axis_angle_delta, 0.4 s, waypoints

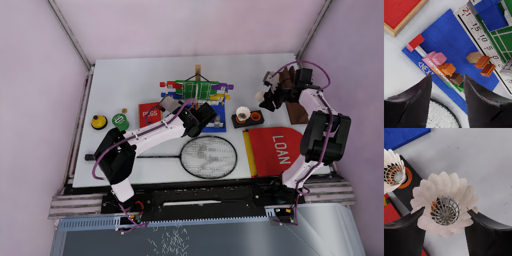R 396 -290 114, 48 65 -59, 83 -55 7, 44. L 314 67 143, 75 32 -58, 61 -68 41, 40. Camera -184 38 978, 47 -1 -88, -4 -100 -2

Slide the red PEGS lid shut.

right position: -1.6 1.5 1.0; rotation: 0.87 -0.27 -0.40 20.6; gripper: 1.5
left position: 1.3 -6.4 2.5; rotation: 0.58 -0.68 -0.44 23.4; gripper: 4.0
